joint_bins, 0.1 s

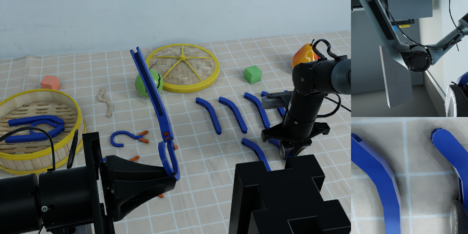R joints 8 113 -72 0 53 8, 358 -257 14, -1 0 -100, 0 -100 0, 11. L joints -15 49 -33 -89 67 -75, 122 54 312, 12 -99 -10, 99 11 11, 5. Camera -111 76 647, 70 -11 -71, -16 -99 0

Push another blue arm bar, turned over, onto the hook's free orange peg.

128 125 126 128 133 128 0 128 128 128 128 128 128 0
